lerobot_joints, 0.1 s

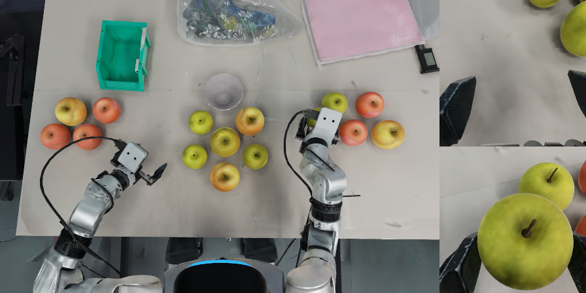R joints -27 -21 -12 -10 44 66 -38, 365 -255 55, 73 -29 -62, -35 -94 3, 64. L joints -6 68 -7 -22 -52 40 -19, 284 180 53, 58 -46 -67, -62 -79 0, 82. Camera 150 -3 852, 19 1 -98, -2 -100 -1
{"right_j1.pos": -27.4, "right_j2.pos": -21.2, "right_j3.pos": -12.4, "right_j4.pos": -10.3, "right_j5.pos": 44.0, "right_j6.pos": 65.6, "right_j7.pos": -38.2, "right_grip.pos": 77, "left_j1.pos": -6.0, "left_j2.pos": 68.0, "left_j3.pos": -6.7, "left_j4.pos": -22.0, "left_j5.pos": -52.0, "left_j6.pos": 40.2, "left_j7.pos": -18.5, "left_grip.pos": 99}

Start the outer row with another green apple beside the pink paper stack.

{"right_j1.pos": -28.9, "right_j2.pos": -36.9, "right_j3.pos": -1.2, "right_j4.pos": -3.7, "right_j5.pos": 43.5, "right_j6.pos": 59.1, "right_j7.pos": -8.9, "right_grip.pos": 60, "left_j1.pos": -1.0, "left_j2.pos": 63.1, "left_j3.pos": 9.6, "left_j4.pos": -22.7, "left_j5.pos": -71.2, "left_j6.pos": 53.6, "left_j7.pos": 9.6, "left_grip.pos": 99}
